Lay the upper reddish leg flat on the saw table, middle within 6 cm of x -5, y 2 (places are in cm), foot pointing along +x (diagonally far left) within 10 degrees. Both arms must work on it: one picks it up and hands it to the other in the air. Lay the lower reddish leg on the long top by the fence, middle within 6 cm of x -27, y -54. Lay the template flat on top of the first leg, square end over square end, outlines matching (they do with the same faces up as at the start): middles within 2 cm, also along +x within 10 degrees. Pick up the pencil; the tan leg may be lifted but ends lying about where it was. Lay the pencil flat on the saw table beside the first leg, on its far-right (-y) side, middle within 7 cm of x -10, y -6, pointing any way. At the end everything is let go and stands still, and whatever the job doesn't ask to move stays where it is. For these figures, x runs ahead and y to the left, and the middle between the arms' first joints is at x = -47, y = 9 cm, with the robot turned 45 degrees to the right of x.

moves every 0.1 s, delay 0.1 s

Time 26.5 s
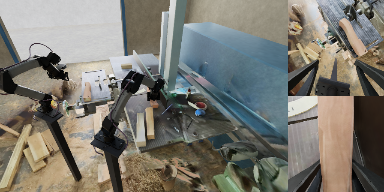C536 R521710521496586550600500507052 L342663527514586550596500473085

hold
hold
hold
L500502499
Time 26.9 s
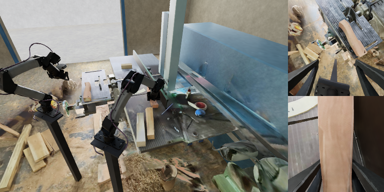C536 R522710521496586550600500507052 L342662528514585551596500473085

L499502499
L500502499
L500502499
L500502499
L500502499
L500502499
L500502499
L500502499
L500502499
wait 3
R500500500500500500516
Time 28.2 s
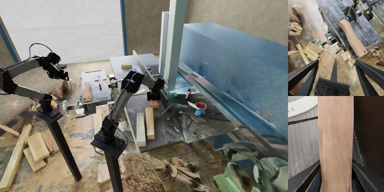C536 R522710521496586550600500507052 L342663528514585550596500473085

R500500500500500500516
R500500499500500500515
R500497500
R501495500
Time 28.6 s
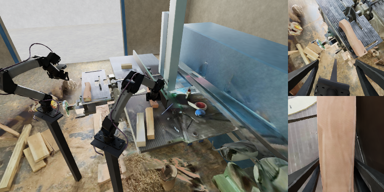C536 R521712521496587549600500507067 L342663528514585550596500474085

R501495500
R501488496
R501480491
R502466483
R502453476
R501442476
